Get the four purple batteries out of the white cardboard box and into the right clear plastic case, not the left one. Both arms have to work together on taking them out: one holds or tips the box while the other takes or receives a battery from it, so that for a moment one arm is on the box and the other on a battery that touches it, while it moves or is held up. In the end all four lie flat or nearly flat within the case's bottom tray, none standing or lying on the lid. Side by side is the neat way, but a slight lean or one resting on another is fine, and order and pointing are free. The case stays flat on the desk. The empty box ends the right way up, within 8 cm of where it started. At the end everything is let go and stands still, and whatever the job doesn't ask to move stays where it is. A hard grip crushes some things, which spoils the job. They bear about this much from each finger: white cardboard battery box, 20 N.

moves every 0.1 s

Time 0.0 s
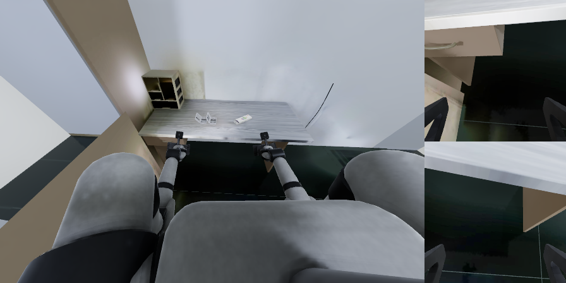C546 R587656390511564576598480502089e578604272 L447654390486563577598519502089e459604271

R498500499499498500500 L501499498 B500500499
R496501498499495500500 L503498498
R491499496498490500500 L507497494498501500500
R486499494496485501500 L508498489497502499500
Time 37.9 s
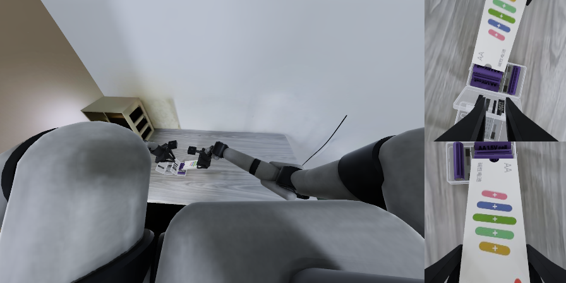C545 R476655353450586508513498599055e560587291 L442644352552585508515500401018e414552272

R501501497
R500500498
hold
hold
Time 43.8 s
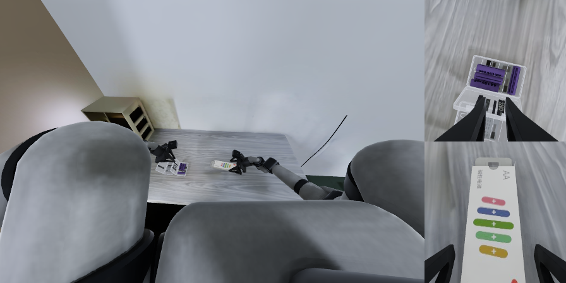C545 R525665356423562517521499598072e588591272 L442644352552585508515500401018e414552272

R502466501
R501471500
R502480499
R502489501
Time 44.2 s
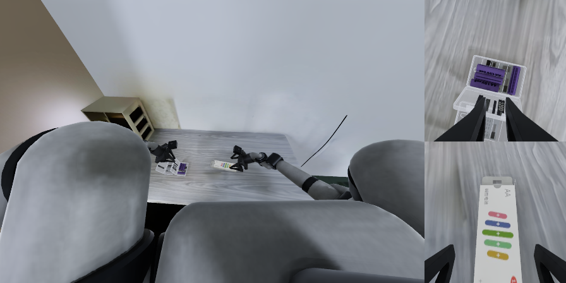C545 R525656355423562516520500598072e594588271 L442644352552585508515500401018e414552272

R501495501
R500497502
R500497502
R500497502
R500497502
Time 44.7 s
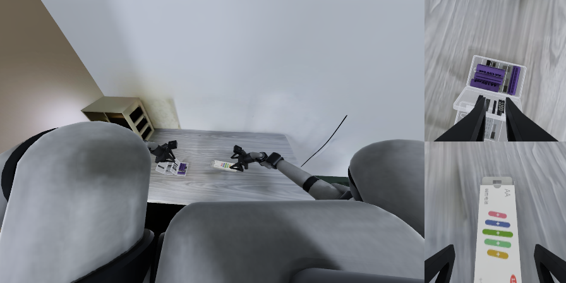C545 R525656355423562516520500598072e594588271 L442644352552585508515500401018e414552272

R500497502
R500498501
hold
hold
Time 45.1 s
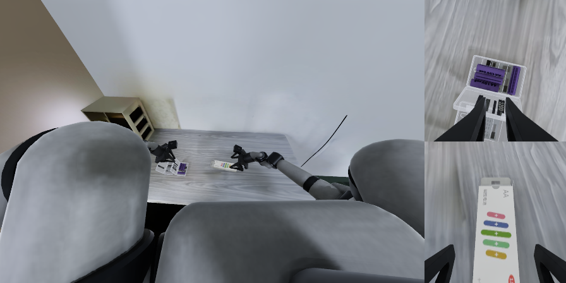C545 R526655355423562516521500598072e594587271 L442644352552585508515500401018e414552272

hold
hold
hold
hold
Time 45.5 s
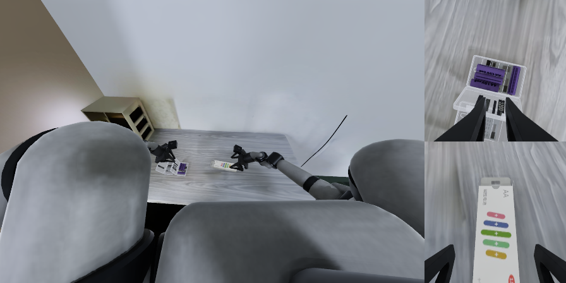C545 R526655355423562516521500598072e594587271 L442644352552585508515500401018e414552272

hold
hold
hold
hold
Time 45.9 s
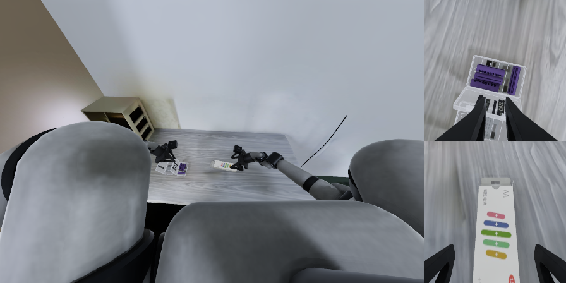C545 R526655355423562516521500598072e594587271 L442644352552585508515500401018e414552272

hold
hold
hold
hold
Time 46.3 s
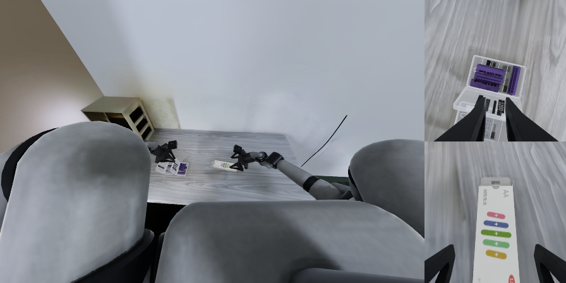C545 R526655355423562516521500598072e594587271 L442644352552585508515500401018e414552272

done
